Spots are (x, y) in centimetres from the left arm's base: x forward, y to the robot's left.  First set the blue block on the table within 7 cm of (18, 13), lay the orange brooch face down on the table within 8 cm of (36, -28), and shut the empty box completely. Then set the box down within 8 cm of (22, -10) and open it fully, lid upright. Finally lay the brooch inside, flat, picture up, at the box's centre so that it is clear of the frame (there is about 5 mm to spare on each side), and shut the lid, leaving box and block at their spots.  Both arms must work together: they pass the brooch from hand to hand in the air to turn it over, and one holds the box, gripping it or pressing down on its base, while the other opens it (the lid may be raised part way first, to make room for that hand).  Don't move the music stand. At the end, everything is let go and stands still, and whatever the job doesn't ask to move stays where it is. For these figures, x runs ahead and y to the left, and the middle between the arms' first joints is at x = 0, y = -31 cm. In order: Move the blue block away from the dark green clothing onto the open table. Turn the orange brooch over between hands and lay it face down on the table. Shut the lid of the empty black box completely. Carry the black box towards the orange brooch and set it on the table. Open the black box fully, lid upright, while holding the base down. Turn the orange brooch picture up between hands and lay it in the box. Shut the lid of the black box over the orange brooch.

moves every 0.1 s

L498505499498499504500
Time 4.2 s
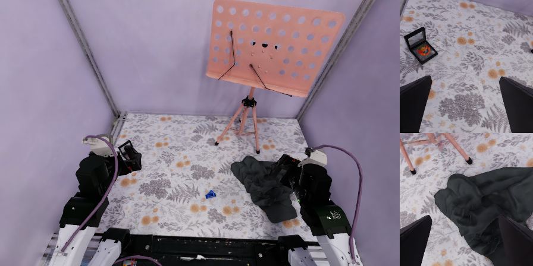C550 R586654338514541590593526474085 L438647347504528596597478503085

L497510498495498508500
L507517497491503512500
L517523496488508515500
L527526496486513516500
L531524496486515516500
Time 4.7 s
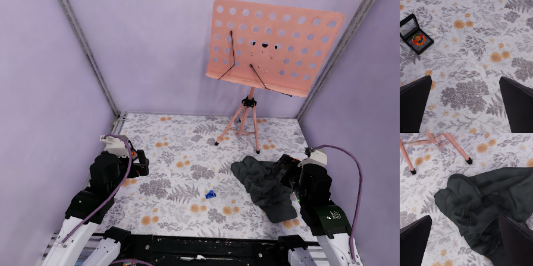C550 R586654338514541590593526474085 L445655346510541591599489494085

L520514497491510513500
L521509498493510512500
L524504498494512511500
L522497499497511508500
L526500500495513509500
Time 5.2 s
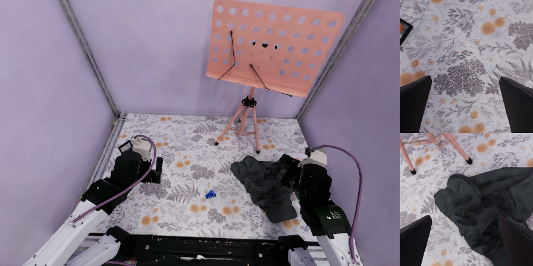C550 R586654338514541590593526474085 L456666344518557580597501477085

L527504499494513510500
L524500499495512508500
L528503499494513509500
L528505499493513510500
L524499500495511508500
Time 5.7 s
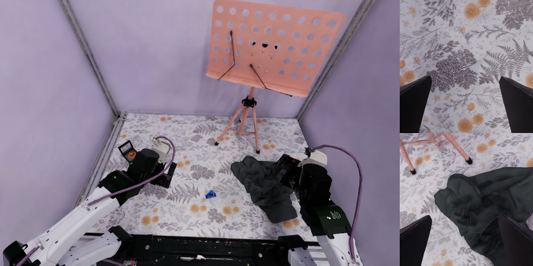C550 R586654338514541590593526474085 L466672343523567570592507463085

L528503500494514508500
L529505499493514509500
L526501499495513506500
L532506498492515507500
L532508496491516508500
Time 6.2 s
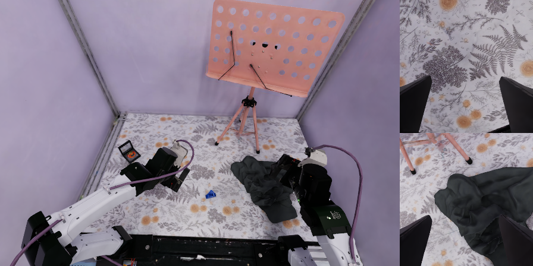C550 R586654338514541590593526474085 L476679341524579556583513446085

L528502498493514506500
L533506497492516507500
L532508495490517508500
L527503497493514506500
L531507495490516507500
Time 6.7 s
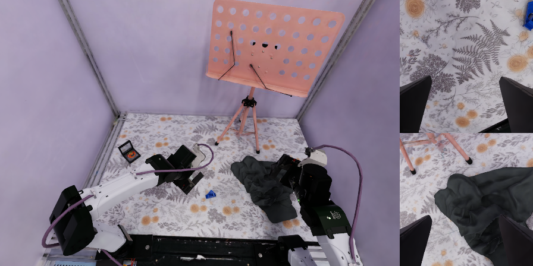C550 R586654338514541590593526474085 L488686340524588542571513431085

L531510493489517509500
L527504495491514507500
L531509494490516508500
L528512490488517509500
L536513492486520511500
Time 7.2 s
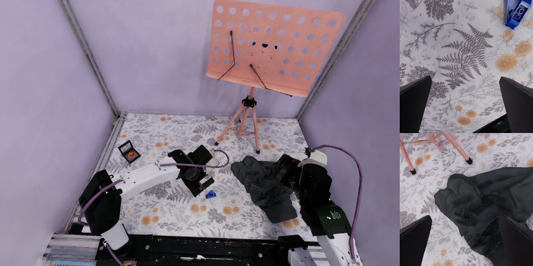C550 R586654338514541590593526474085 L499692339519595527558511419085

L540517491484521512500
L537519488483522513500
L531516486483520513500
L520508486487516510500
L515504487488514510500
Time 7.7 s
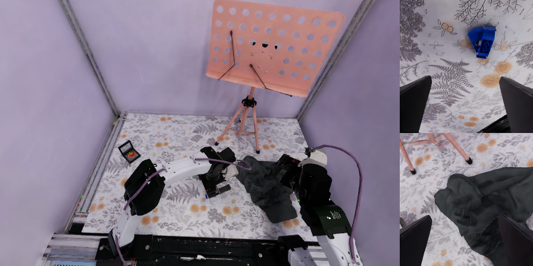C550 R586654338514541590593526474085 L514702337509599508538504408085

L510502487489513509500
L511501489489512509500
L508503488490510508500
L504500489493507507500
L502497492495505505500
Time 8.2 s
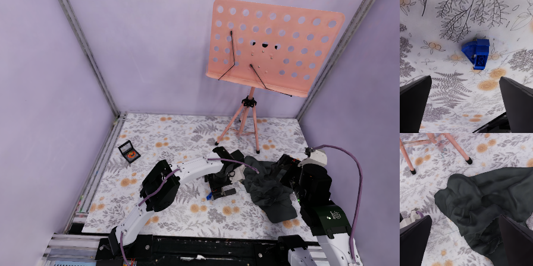C550 R586654338514541590593526474085 L519706336502600500529499404085

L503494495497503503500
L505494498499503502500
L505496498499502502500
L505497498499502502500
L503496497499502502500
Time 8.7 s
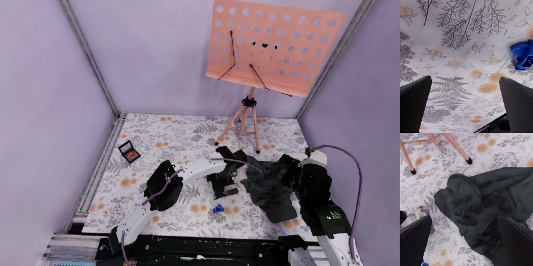C550 R586654338514541590593526474085 L522706337502600500528500404085

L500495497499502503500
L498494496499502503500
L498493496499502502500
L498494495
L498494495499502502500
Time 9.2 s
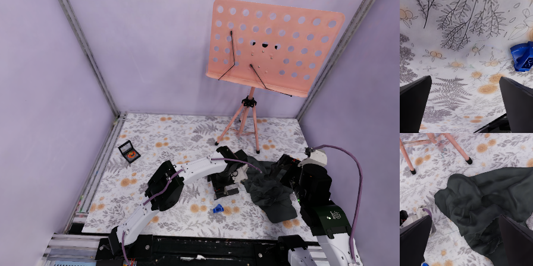C550 R586654338514541590593526474085 L522706337501600500528499404085

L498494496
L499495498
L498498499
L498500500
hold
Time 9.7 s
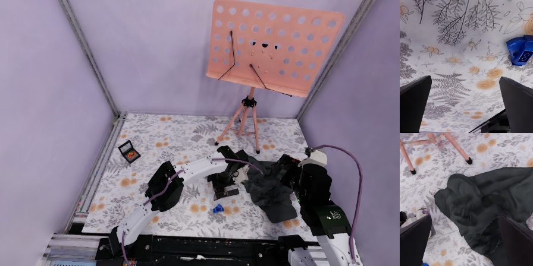C550 R586654338514541590593526474085 L522705336500600499526499403085

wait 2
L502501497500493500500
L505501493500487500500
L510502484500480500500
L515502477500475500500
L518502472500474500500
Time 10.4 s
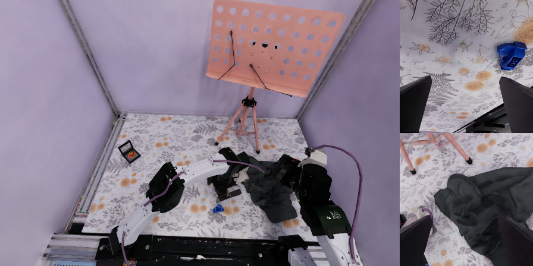C550 R586654338514541590593526474085 L524705332499600499539499408085

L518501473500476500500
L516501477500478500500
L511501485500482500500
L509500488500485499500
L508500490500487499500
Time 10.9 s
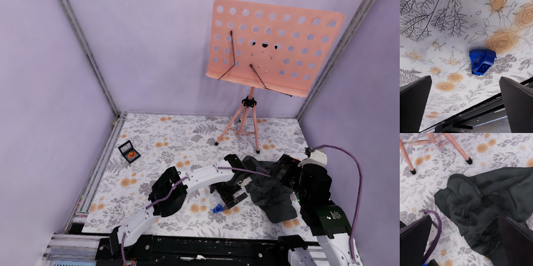C550 R586654338514541590593526474085 L528706325499600499555499417085

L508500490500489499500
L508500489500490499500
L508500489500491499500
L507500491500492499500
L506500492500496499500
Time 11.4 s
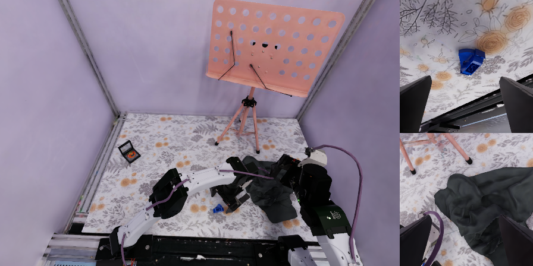C550 R586654338514541590593526474085 L529706321499600499563500422085

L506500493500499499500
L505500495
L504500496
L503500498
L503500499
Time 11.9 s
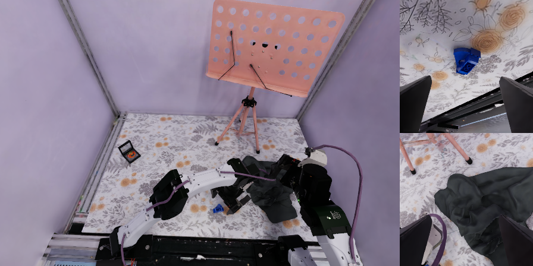C550 R586654338514541590593526474085 L530706320499600499562500422085

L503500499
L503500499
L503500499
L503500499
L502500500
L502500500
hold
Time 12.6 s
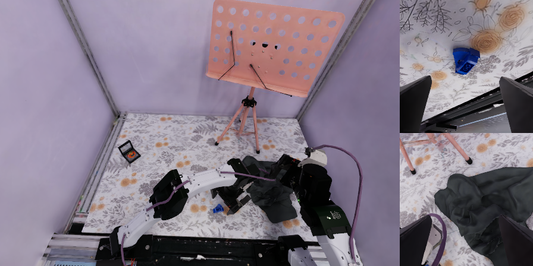C550 R586654338514541590593526474085 L530706320499600499563500422085

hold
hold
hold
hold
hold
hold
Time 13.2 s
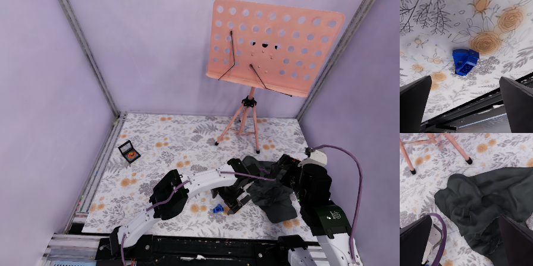C550 R586654338514541590593526474085 L531706320500600499563499422085

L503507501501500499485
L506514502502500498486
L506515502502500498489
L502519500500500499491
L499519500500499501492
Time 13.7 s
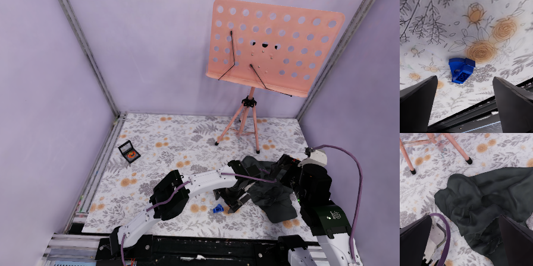C550 R586654338514541590593526474085 L533708320503600501563499422066

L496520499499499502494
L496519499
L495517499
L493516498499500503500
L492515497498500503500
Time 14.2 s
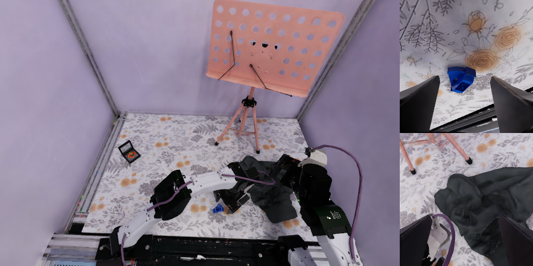C550 R586654338514541590593526474085 L533712320503600501563498422063

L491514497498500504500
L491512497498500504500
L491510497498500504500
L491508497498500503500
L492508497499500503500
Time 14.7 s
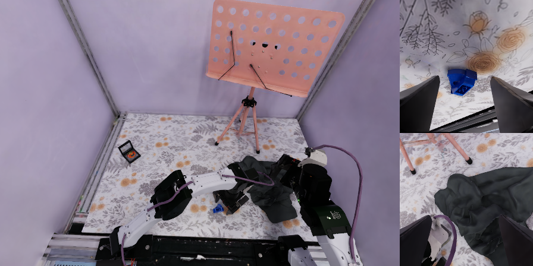C550 R586654338514541590593526474085 L532714320502600500563499422063

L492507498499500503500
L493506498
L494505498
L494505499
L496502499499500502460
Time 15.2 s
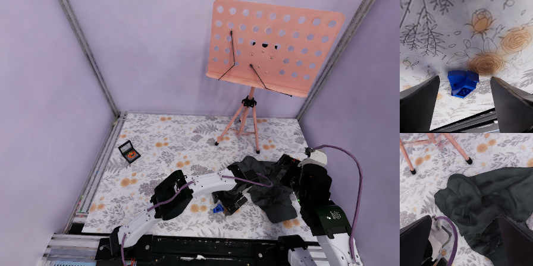C550 R586654338514541590593526474085 L531715319500600499563499422058

L498501500500500501460
L498500500500500501460
L499500500500500501465
L499500500500500501465
L499500500500500501465
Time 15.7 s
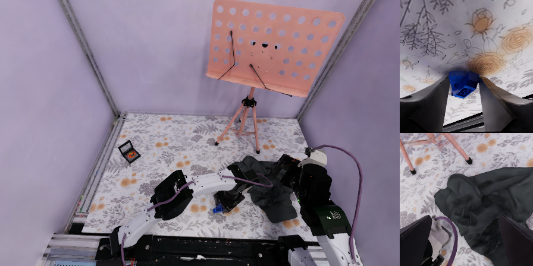C550 R586654338514541590593526474085 L531715319500600499563499422036

hold
hold
hold
hold
hold
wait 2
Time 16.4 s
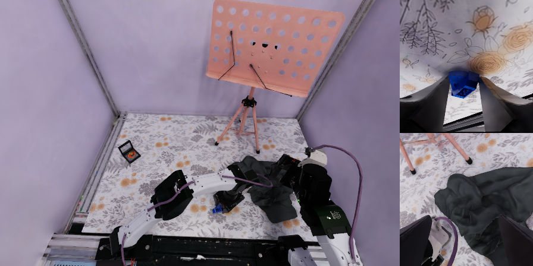C550 R586654338514541590593526474085 L531715319499600499563500422036

L499495502500502499490
L497489502500504499490
L486483504501507498490
L476476507502509496490
L463475507502510496490
